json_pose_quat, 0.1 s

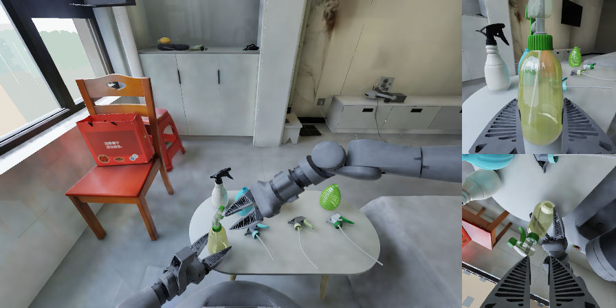R 390 26 227, -5 73 -68, -88 -35 -32, 36. L 421 73 47, 74 -62 -26, -64 -77 0, 84. Base. Camera 41 23 735, 81 1 -59, 0 -100 -1
{"right": {"position": [0.390, 0.026, 0.227], "rotation": [0.330, -0.792, 0.462, 0.223], "gripper": 0.036}, "left": {"position": [0.421, 0.073, 0.047], "rotation": [0.207, 0.745, -0.273, 0.572], "gripper": 0.084}, "base": [0.000, 0.000, 0.000]}

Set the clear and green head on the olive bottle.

{"right": {"position": [0.395, 0.034, 0.237], "rotation": [0.242, -0.866, 0.405, 0.165], "gripper": 0.037}, "left": {"gripper": 0.044}}
